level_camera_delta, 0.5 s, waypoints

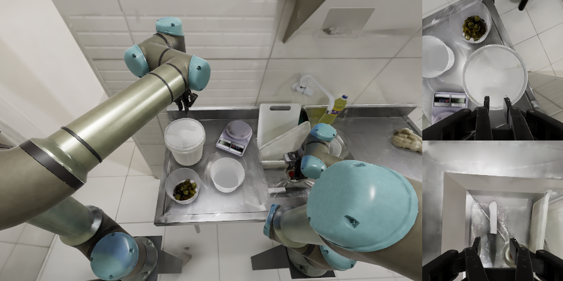R 398 785 390, 0 100 -1, -10 1 99, 48. L -113 512 551, 1 100 0, -91 1 41, 25. Camera 828, 0 80 60, 100 0 0

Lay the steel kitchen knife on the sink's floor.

R500480500501500500499 L500499501500500500499
